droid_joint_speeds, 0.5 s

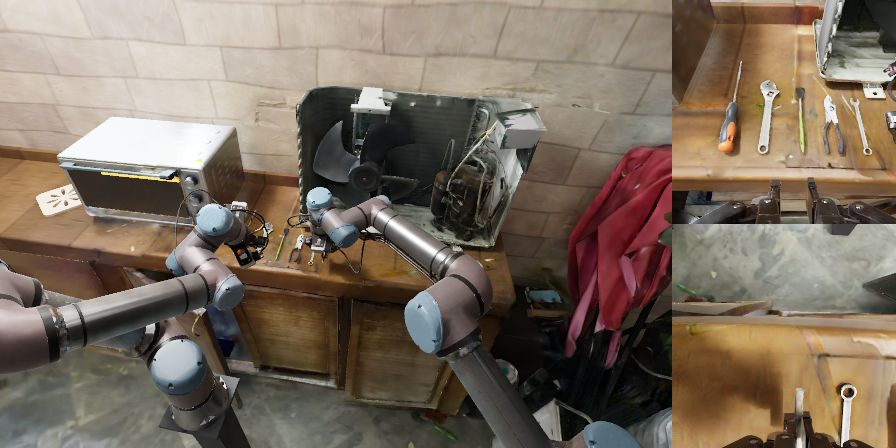R joints 136 -25 32 -104 -96 44, 555 248 47, 17 0 -99, -3 100 0, 7. L joints 55 -119 143 -141 -71 148, 416 451 198, 53 2 -85, 4 -100 0, 23. Camera -341 33 1069, 71 14 -69, 19 -98 0

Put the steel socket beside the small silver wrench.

[-0.01, 0.05, 0.01, -0.06, 0.00, -0.01, 1.00, 0.00, 0.00, 0.00, 0.00, 0.00, 0.00, 0.74]
